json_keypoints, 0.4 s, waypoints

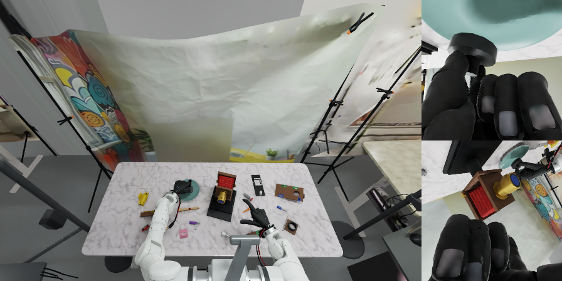R 358 -141 229, 24 95 -19, -97 21 -14, 91, tips -31 -94 215, -10 -210 213, 12 -122 113, 25 -126 115, 25 -115 98. L 605 204 83, 14 -67 -73, 98 -1 20, 17, tips -10 152 189, 1 166 191, -9 130 109, -4 127 98, 8 126 85. Camera -88 66 1320, 69 -1 -73, -1 -100 1
{"right": {"points": [329.5, -255.4, 251.7, 411.5, -152.8, 237.2, 304.2, -129.2, 221.5], "thumb": [-31.1, -93.8, 214.9], "index": [-10.4, -210.0, 212.9], "middle": [12.3, -121.8, 112.6], "ring": [25.2, -125.7, 114.6], "little": [25.1, -114.6, 97.8]}, "left": {"points": [588.9, 285.1, 170.1, 623.6, 203.9, 86.7, 587.1, 204.4, 79.4], "thumb": [-10.0, 152.4, 188.5], "index": [0.9, 166.3, 190.5], "middle": [-8.6, 130.3, 109.1], "ring": [-4.0, 126.5, 97.7], "little": [8.5, 126.0, 85.3]}}

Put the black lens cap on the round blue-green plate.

{"left": {"points": [615.2, 304.2, 152.5, 635.9, 221.4, 67.7, 616.0, 220.0, 66.5], "thumb": [-10.2, 152.4, 188.6], "index": [0.8, 166.6, 190.6]}}
